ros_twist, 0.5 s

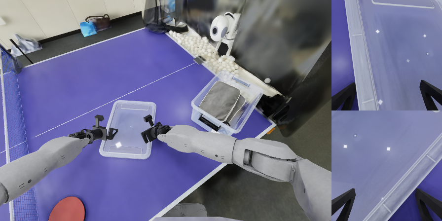R 547 159 28, 40 47 -78, 61 -77 -16, 90. L 560 397 34, 59 -38 -71, -30 -92 25, 90. Base. Head 0 56. Camera 159 59 859, 55 0 -84, 0 -100 0

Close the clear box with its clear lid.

right_twist: {linear: {x: 0.016, y: -0.012, z: 0.120}, angular: {x: -0.02, y: -0.02, z: -0.03}}
right_gripper: {position: 0.089}
left_twist: {linear: {x: 0.001, y: 0.001, z: 0.119}, angular: {x: 0.01, y: 0.00, z: 0.01}}
left_gripper: {position: 0.089}
cmd_vel: {linear: {x: 0.000, y: 0.000}, angular: {z: 0.000}}
head: {pan: 0.00, tilt: 0.00}
